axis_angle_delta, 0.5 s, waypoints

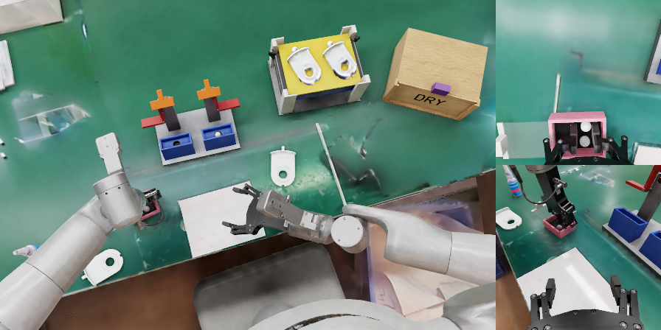R 309 19 84, 54 75 -40, 81 -58 0, 70. L 402 215 23, 17 3 -99, 11 -99 -1, 19. Camera 173 37 1036, 22 -8 -97, -33 -94 0

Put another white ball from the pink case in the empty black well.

right position: 0.0 0.1 0.0; rotation: -0.30 0.59 -0.75 0.1; gripper: 7.1
left position: 0.2 -0.2 -0.6; rotation: -0.21 -0.97 -0.08 0.7; gripper: 1.9
